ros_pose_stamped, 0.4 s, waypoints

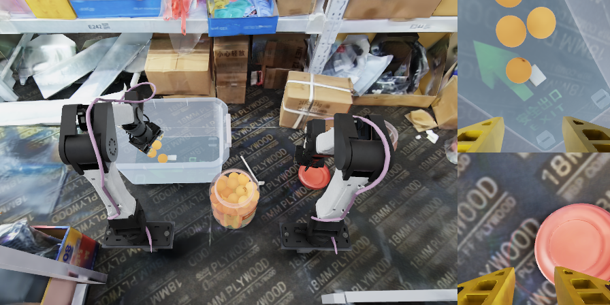R 295 -291 114, 34 -6 -94, -18 -98 0, 30. L 335 275 162, 20 -12 -97, 80 -55 23, 44. Camera -197 -12 1011, 50 1 -86, 1 -100 0
right_pose: {position: {x: 0.2955, y: -0.2910, z: 0.1137}, orientation: {x: 0.981, y: -0.088, z: 0.175, w: 0.015}}
right_gripper: {position: 0.0300}
left_pose: {position: {x: 0.3348, y: 0.2751, z: 0.1615}, orientation: {x: 0.879, y: 0.463, z: 0.059, w: 0.101}}
left_gripper: {position: 0.0441}

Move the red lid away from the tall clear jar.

right_pose: {position: {x: 0.2968, y: -0.2910, z: 0.1140}, orientation: {x: 0.980, y: -0.089, z: 0.176, w: 0.015}}
right_gripper: {position: 0.0295}
left_pose: {position: {x: 0.3380, y: 0.2720, z: 0.1277}, orientation: {x: 0.877, y: 0.464, z: 0.062, w: 0.110}}
left_gripper: {position: 0.0439}
